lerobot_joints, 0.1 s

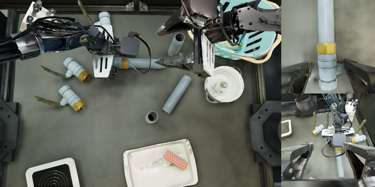R joints -36 -11 19 43 42 -52, 182 -54 291, 1 82 -58, 100 -6 -8, 58. L joints 33 19 14 -17 42 49, 226 62 42, -2 -34 -94, -100 4 1, 52. Camera 15 -5 734, 15 -2 -99, 1 -100 2
{"right_j1.pos": -35.9, "right_j2.pos": -11.0, "right_j3.pos": 18.7, "right_j4.pos": 42.6, "right_j5.pos": 42.3, "right_j6.pos": -52.0, "right_grip.pos": 89, "left_j1.pos": 32.7, "left_j2.pos": 19.0, "left_j3.pos": 14.2, "left_j4.pos": -17.3, "left_j5.pos": 42.0, "left_j6.pos": 49.5, "left_grip.pos": 80}

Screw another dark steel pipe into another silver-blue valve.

{"right_j1.pos": -33.9, "right_j2.pos": -10.3, "right_j3.pos": 14.2, "right_j4.pos": 33.8, "right_j5.pos": 46.5, "right_j6.pos": -45.8, "right_grip.pos": 91, "left_j1.pos": 33.5, "left_j2.pos": 15.9, "left_j3.pos": 12.6, "left_j4.pos": -15.7, "left_j5.pos": 47.0, "left_j6.pos": 51.4, "left_grip.pos": 80}
